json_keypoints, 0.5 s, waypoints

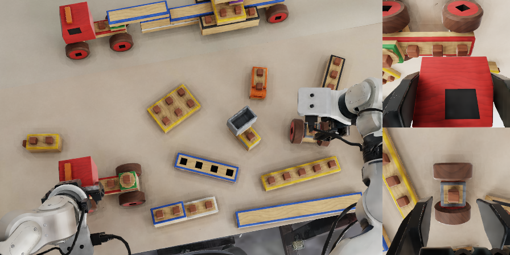R 333 -258 73, 4 26 -97, 98 -18 -1, 46. L 243 200 113, 40 2 -92, -4 100 0, 64. Camera 70 17 929, 31 -3 -95, -10 -100 0
{"right": {"points": [328.9, -289.1, 188.9, 300.6, -252.3, 73.4, 365.9, -264.4, 72.6]}, "left": {"points": [194.3, 197.9, 223.3, 241.0, 241.8, 113.5, 244.1, 157.6, 113.4]}}

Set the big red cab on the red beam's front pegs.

{"right": {"points": [328.8, -289.2, 188.6, 300.1, -252.2, 73.1, 366.2, -264.5, 72.3]}, "left": {"points": [186.4, 200.5, 217.0, 231.9, 223.6, 106.3, 233.5, 181.0, 106.3]}}
